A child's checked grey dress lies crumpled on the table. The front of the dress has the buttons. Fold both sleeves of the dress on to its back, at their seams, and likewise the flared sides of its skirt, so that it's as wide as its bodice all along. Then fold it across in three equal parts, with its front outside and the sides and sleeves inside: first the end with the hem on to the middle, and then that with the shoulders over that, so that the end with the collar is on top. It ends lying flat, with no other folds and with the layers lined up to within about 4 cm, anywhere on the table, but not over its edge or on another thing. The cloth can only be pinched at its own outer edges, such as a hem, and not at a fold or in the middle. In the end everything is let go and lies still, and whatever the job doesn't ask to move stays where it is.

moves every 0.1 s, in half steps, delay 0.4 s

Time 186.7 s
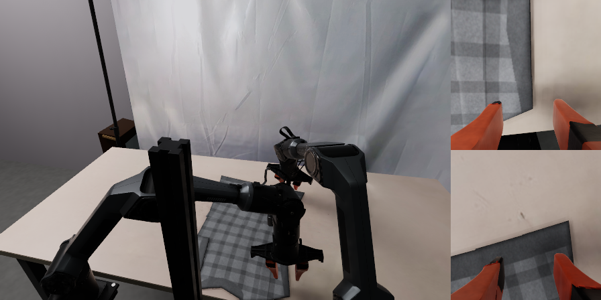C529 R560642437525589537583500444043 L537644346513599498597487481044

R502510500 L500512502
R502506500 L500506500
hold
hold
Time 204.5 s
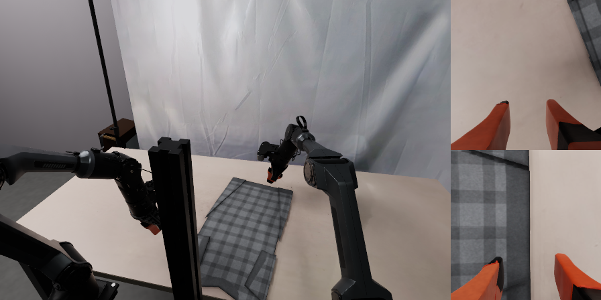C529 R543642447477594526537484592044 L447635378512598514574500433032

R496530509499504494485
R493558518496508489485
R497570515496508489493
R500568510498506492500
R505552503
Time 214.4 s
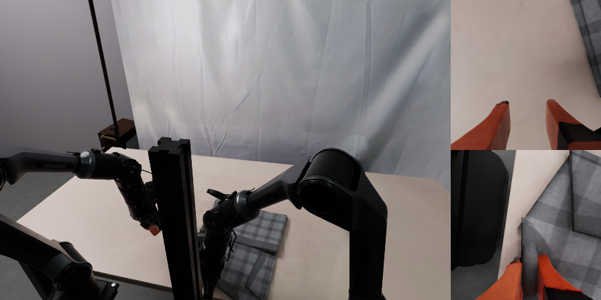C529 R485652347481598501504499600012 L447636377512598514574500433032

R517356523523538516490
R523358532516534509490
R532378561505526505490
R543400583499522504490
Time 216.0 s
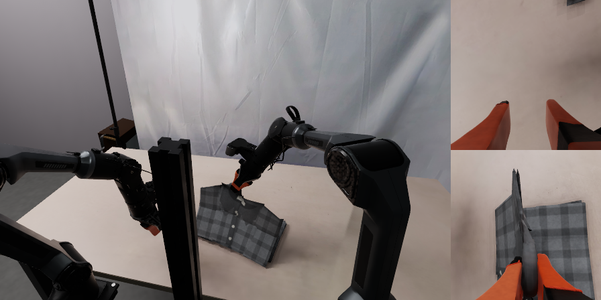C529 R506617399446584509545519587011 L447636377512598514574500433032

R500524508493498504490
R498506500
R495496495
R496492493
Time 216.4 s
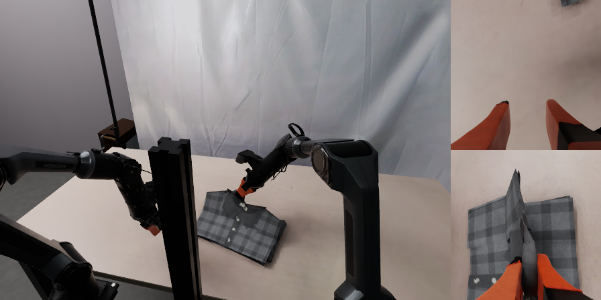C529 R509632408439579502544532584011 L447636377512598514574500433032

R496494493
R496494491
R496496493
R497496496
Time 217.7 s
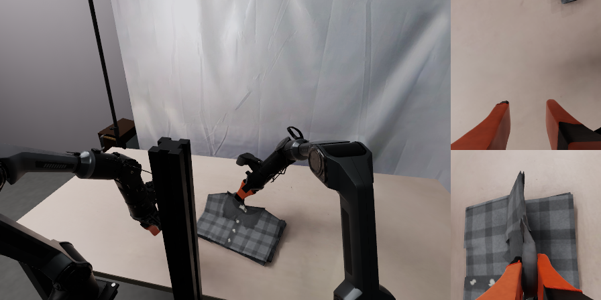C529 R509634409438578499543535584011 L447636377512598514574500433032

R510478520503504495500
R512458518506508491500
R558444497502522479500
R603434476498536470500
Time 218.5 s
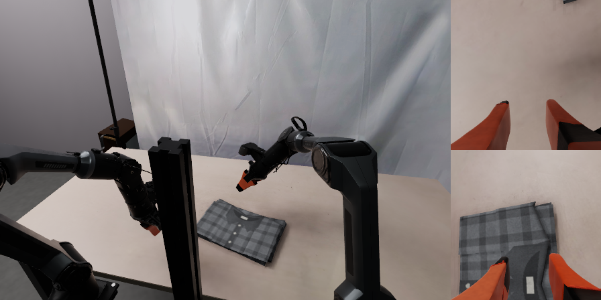C529 R514625413442581508550529582034 L447636377512598514574500433032

R670556452492558459495
R664570454492554461495
R628572465494542469500
R595564473497530474500
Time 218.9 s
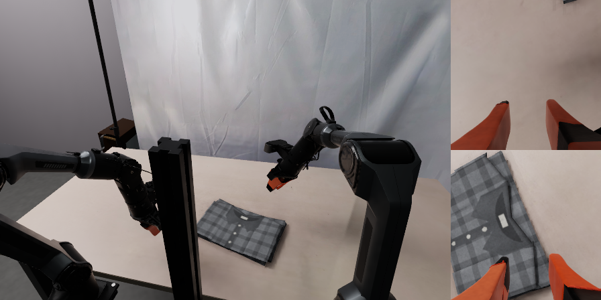C529 R540622405464592516577520561034 L447636377512598514574500433032

R553540488501516484500
R527522495500506492500
R512510500
R508508498
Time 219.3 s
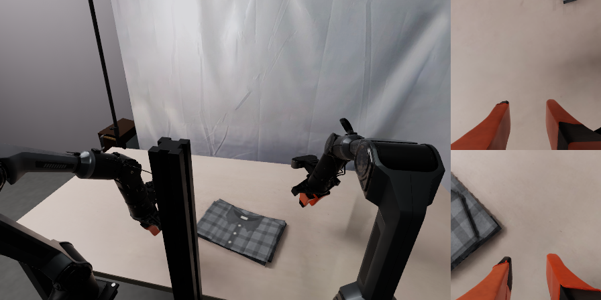C529 R563632397487598518593506536030 L447636377512598514574500433032

R506508499
R506508499
R504508499
R504508497
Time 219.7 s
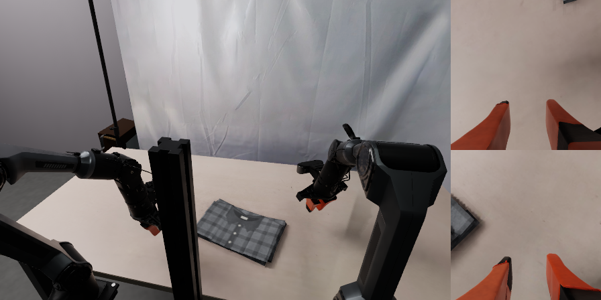C529 R568635396492598519595502531030 L447636377512598514574500433032

R502508498
R502506498
hold
hold
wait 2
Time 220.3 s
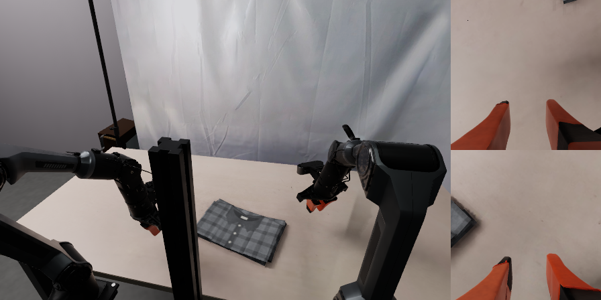C529 R568635396493598519595501531030 L447636377512598514574500433032

hold
hold
hold
hold
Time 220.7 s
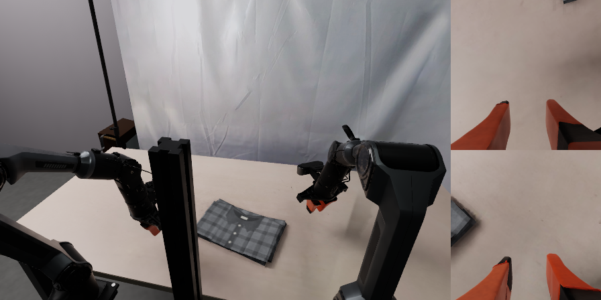C529 R568636396493598519595501531030 L447636377512598514574500433032

hold
hold
hold
hold
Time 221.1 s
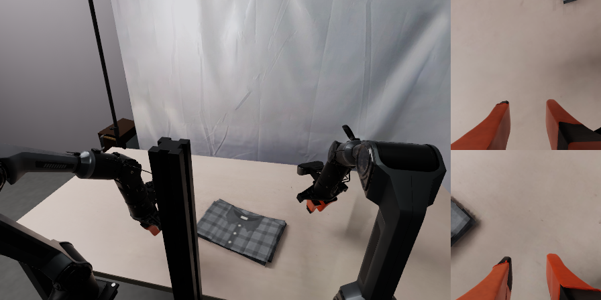C529 R568636396493598519595501531030 L447636377512598514574500433032

hold
hold
hold
hold
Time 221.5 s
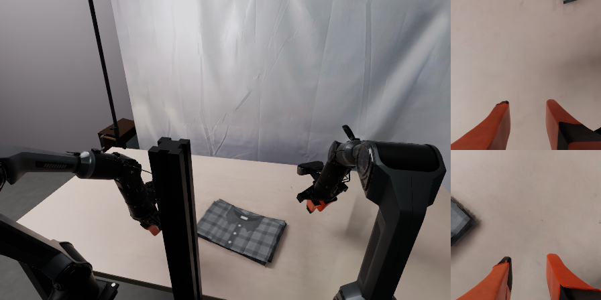C529 R568636396493598519595501531030 L447636377512598514574500433032

done
